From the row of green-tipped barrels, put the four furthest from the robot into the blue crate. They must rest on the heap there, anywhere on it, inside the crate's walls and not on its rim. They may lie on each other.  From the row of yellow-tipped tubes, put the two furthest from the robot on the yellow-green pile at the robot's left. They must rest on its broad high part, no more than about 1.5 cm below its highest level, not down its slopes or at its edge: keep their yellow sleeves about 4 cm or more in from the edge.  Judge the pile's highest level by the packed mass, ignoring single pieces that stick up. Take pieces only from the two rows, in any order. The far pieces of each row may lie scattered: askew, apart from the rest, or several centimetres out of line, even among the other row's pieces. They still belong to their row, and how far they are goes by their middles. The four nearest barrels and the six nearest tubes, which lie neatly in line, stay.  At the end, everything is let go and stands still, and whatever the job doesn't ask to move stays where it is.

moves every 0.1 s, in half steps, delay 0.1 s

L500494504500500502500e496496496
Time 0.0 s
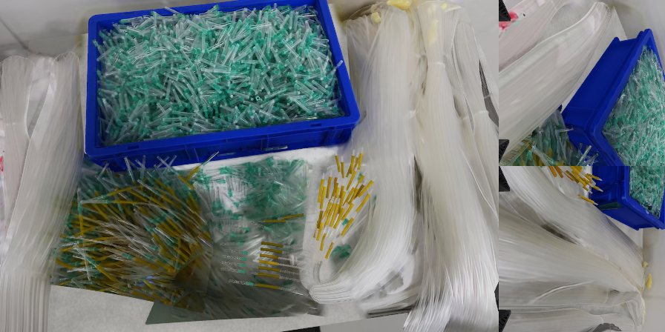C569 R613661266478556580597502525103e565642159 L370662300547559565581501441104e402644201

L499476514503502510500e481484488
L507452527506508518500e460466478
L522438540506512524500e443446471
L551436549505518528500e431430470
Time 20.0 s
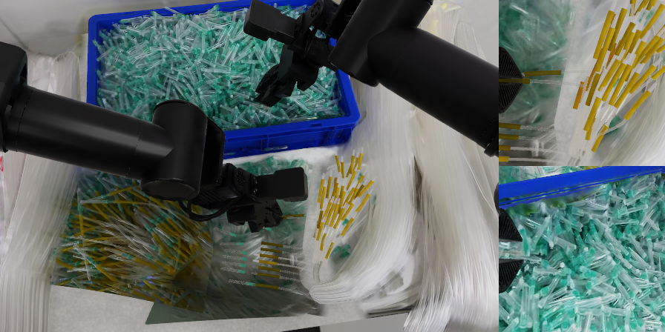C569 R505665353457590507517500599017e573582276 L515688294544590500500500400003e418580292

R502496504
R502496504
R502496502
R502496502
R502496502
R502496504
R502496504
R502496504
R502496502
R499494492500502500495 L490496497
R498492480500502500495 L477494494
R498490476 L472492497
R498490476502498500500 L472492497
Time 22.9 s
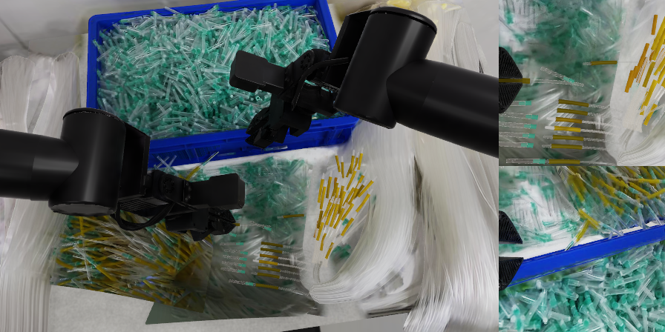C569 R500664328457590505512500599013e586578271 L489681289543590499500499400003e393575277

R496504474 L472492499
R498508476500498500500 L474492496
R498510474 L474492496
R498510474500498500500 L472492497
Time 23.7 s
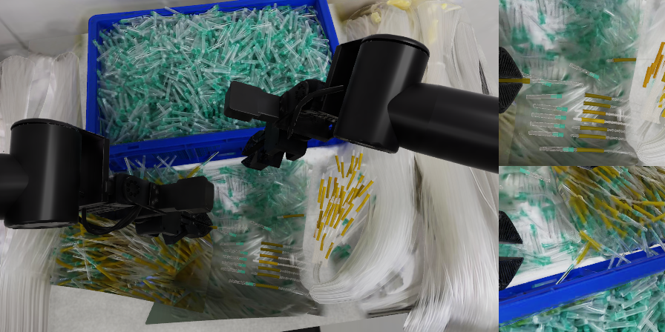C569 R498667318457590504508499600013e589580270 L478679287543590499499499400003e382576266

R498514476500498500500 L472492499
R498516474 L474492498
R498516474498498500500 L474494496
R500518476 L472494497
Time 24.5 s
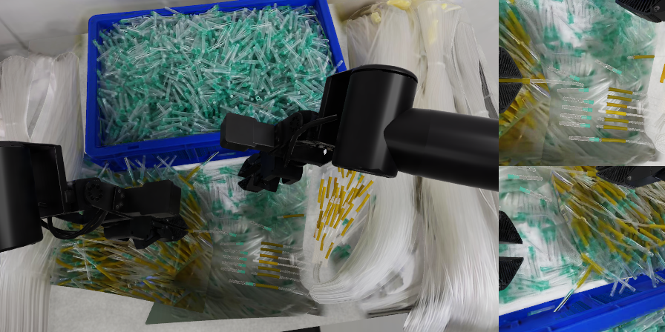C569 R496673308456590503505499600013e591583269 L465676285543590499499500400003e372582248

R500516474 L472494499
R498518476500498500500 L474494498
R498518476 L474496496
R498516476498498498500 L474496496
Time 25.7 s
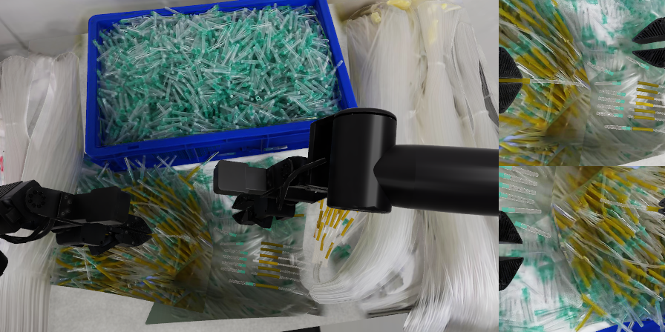C569 R493682293456590500500499600013e592589268 L449674282543590499498500400003e368597219

R498516478 L469500495
R496514478 L471500495
R498514478500498500500 L474500496
R498512482 L476500498
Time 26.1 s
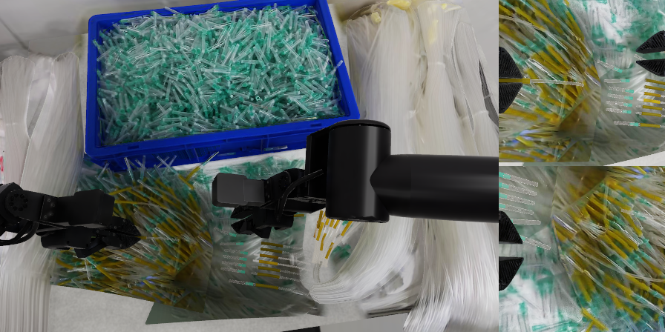C569 R492684290456590500499500600013e592590268 L444673281543590499498500400003e368598213

R498510484 L478502498
R499508486 L480502498
R498510484 L480502498
R501510486 L482500498
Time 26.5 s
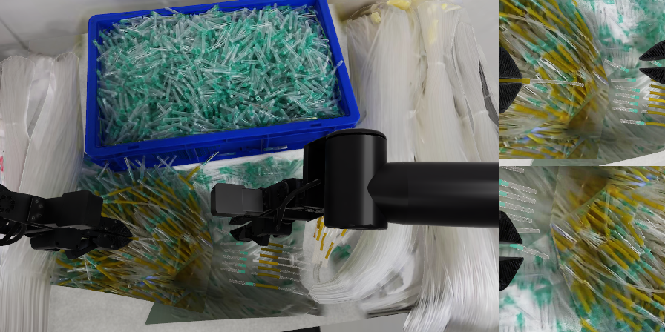C569 R492686287456590500498499600013e592592267 L441673280543590499498500400003e369598209

R501508488 L484500498
R501506490 L486502499
R501506492 L488502499
R501506492 L488502499
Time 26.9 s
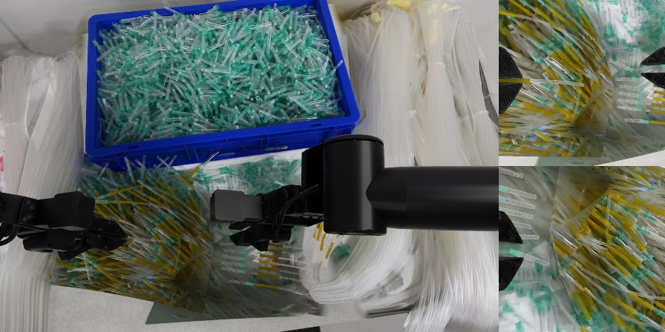C569 R491687285456590500498499600013e592593267 L438673280543590500499500400003e369599206

R501506492 L488500499
R501506492 L486502499
R501506492 L486502499
R499506492 L488502499
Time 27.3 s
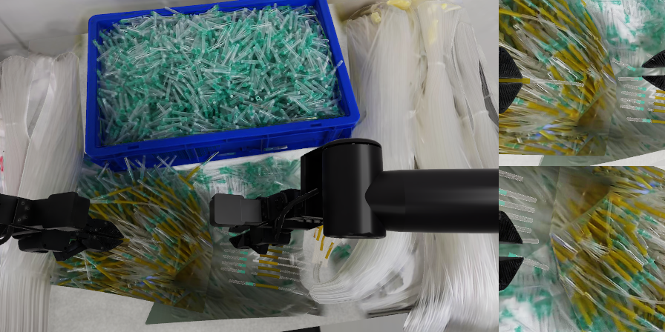C569 R491688284456590500498499600013e592594267 L436672280543590500499500400003e369599205

R499506490 L488500499
R499506490 L488500499
R499506490 L486502499
R499504492 L486502499
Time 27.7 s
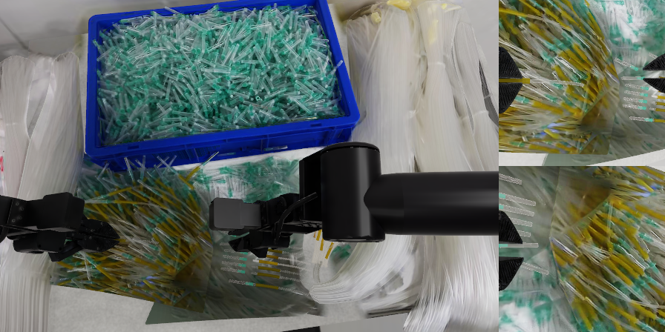C569 R491689282456590500499499600013e592594267 L435672279543590500499500400003e370599203

R501504490 L486502497
R501504492 L490502499
R502504496 L494502501
hold
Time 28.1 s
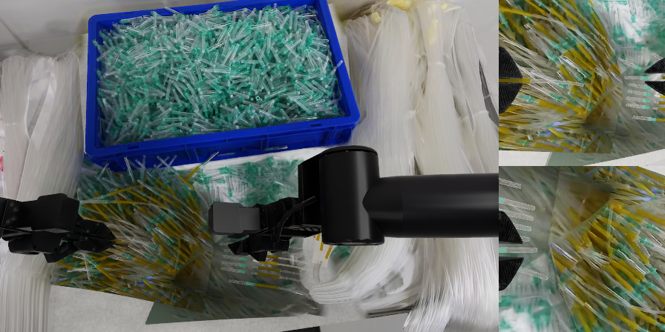C569 R491690281456590500498500600013e592595267 L433672279543590500499500400003e370599202

hold
hold
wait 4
R496510500 L500510500
R494520501 L500520500
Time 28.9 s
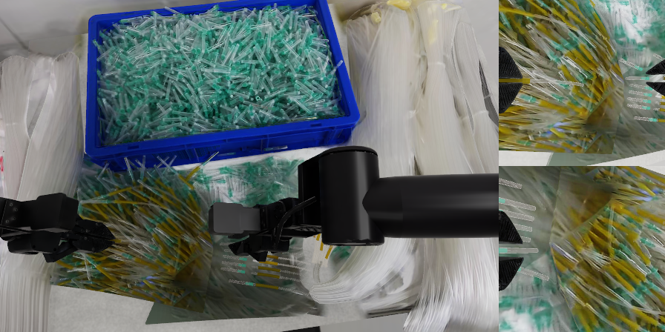C569 R491690281456590500499500600013e592595267 L433672279543590500499500400003e370599202

R494518499 L500520498
R494516499 L502516498
R496516500 L502516498
R498514498 L502514498
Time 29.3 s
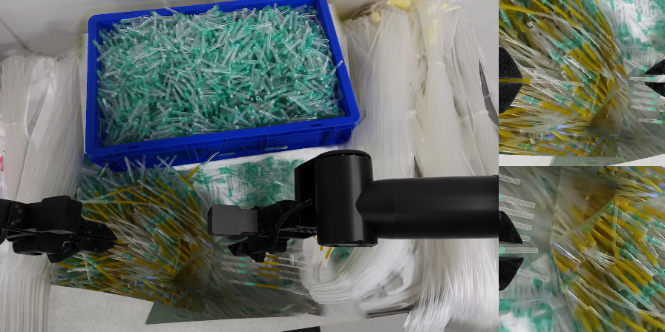C569 R490694281456590500499500600013e591597267 L433676279543590500499500400003e370598203

R498510498 L500512498
R496508500 L500512500
R496504500500500500487 L500508500500500500515
R498502500500500500487 L500502500500500500515
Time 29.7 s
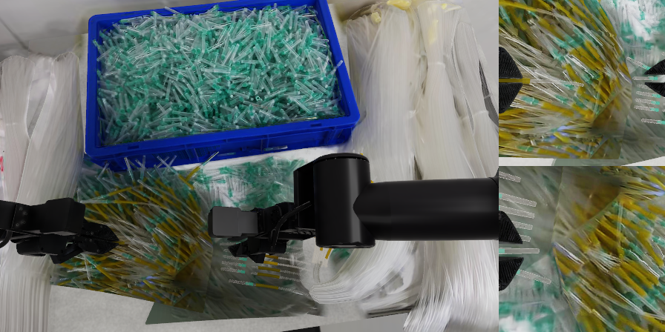C569 R490696281456590499499500600008e590598267 L433678279543590500499500400005e370598204

R500502502500500500492 L500500500500500500513
R500502504 L502500500500500500506
L502500500
hold
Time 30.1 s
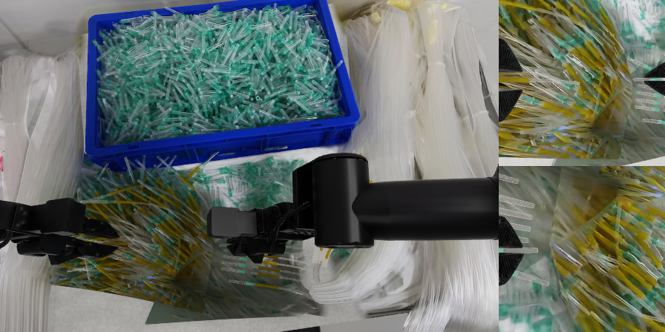C569 R490696280456590499498500600005e590598267 L433678279543590500499500400017e370598204

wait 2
R500490504 L502488500
R500478504 L500476500
R500468504 L500470500
R498464504 L500470502
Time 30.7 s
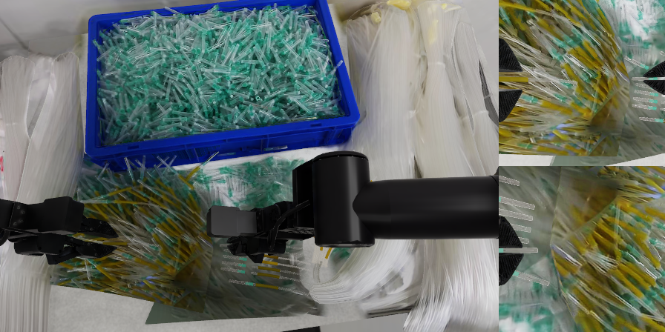C569 R490693280457590499499501600005e590597268 L433675279543590499499500400017e370598203

R500466504 L500468502
R500478504 L500480502
R500488504 L500492502
R500494502
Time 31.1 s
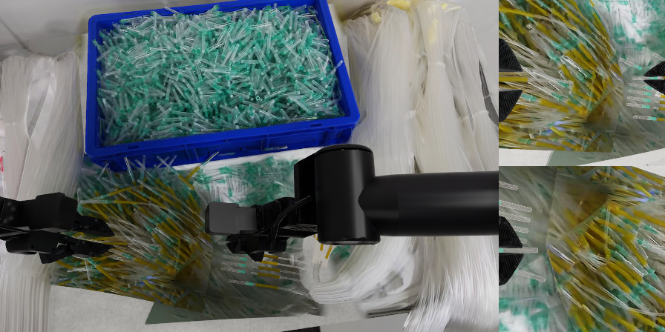C569 R490689281457590499499500600005e591595268 L433671279543590499499500400017e370598202

R500496502
R500496502
R500496502
R500496502
R500496502
R500496502
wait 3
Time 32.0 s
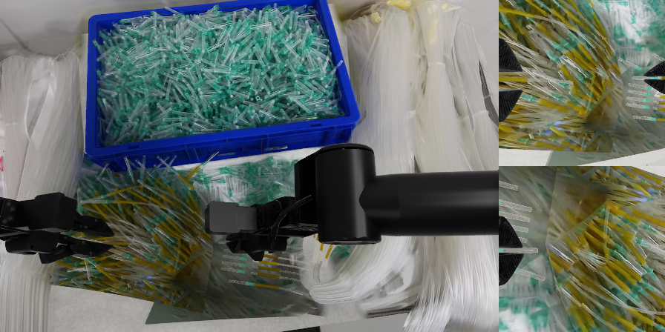C569 R490689281456590499499500600005e591594268 L433671279543590500499500400017e370598203

hold
R505494510 L512502503
R508490517 L525504506
R508488523 L531504505
R506486526 L531504505
R506486526 L531504505
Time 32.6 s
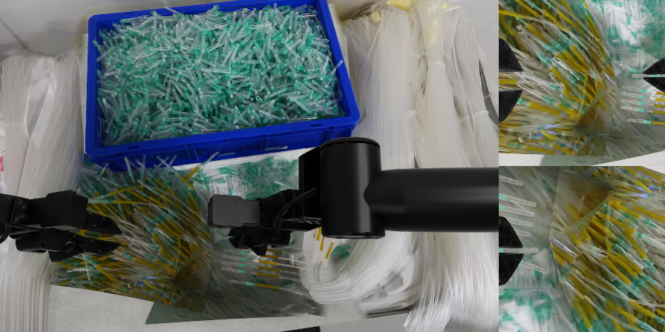C569 R492687284457590499498501600005e592592267 L438672280543590500500500400017e369598207

R506486526 L531504505
R508486525 L531504505500500500500
R508486525 L531504505
R508488525 L530504503
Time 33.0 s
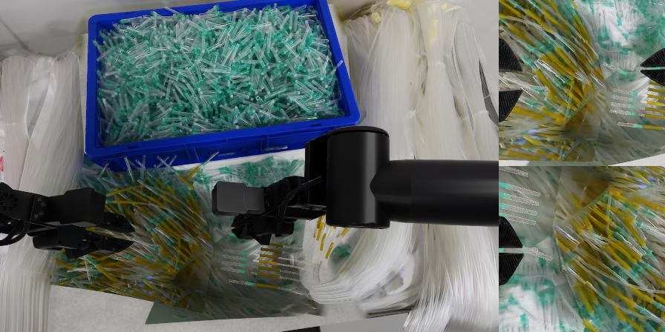C569 R493685288457590499498500600005e593590267 L443672281543590500501500400017e368598212

R506488524 L531504505502500500500
R508486525 L531504505
R508486525 L529504505500500500500
R508486525 L529504505
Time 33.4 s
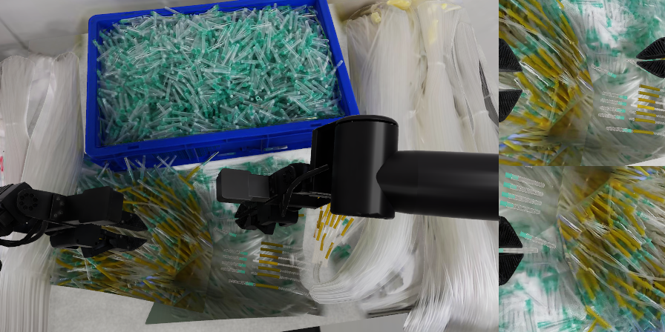C569 R495682292457590499498500600005e593588267 L449673282544590501502500400017e368597220

R506486524 L529504505500500500500
R506486526 L529504505
R506486526 L529504505500500502500
R508486525 L527504507
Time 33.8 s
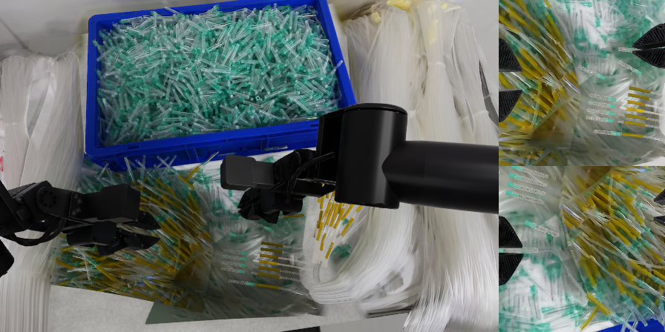C569 R497679297457590499499500600005e594586267 L455674283544590501503499400017e368594228

R508486523 L525504508502500502500
R508486525 L525506510
R508488525 L525506508
R508488525 L523506508500500502500
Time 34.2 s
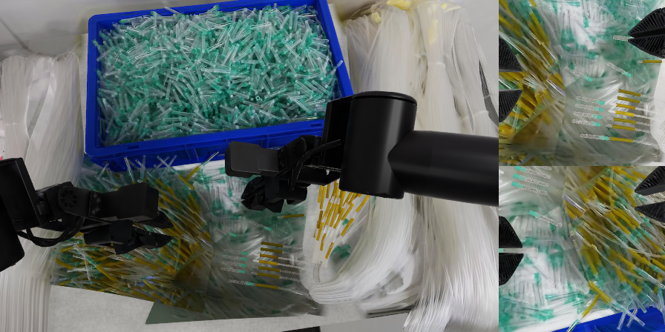C569 R498677300457590499498500600005e594584267 L461675284544590502503500400017e369589237

R508488523 L523506508
R508486523 L525508508500498502500
R508486523 L525510506
R508488525 L524510504
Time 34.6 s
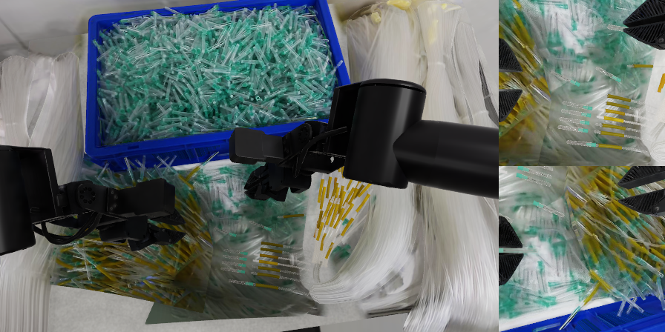C569 R500674305456590499499500600005e594583267 L467675285544590503505501400017e372581249

R508488525 L524510504
R508488523 L524510504498500502500
R508488521 L524510504498498500500
R508488523 L524510504
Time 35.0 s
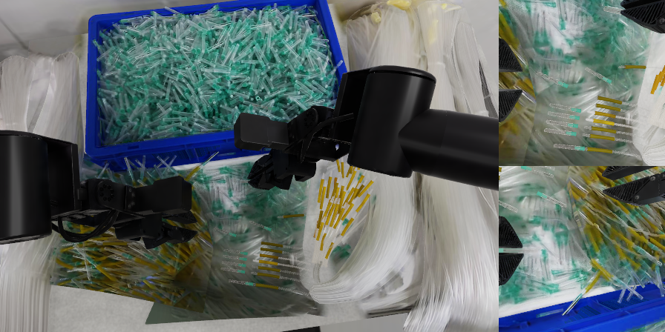C569 R502672310456590499499500600005e594581267 L473676286544590503506500400017e377577258

R508488523 L524510504
R508488521 L526510504500500502500
R506488522 L527510505
R506488522 L526510504500498502500
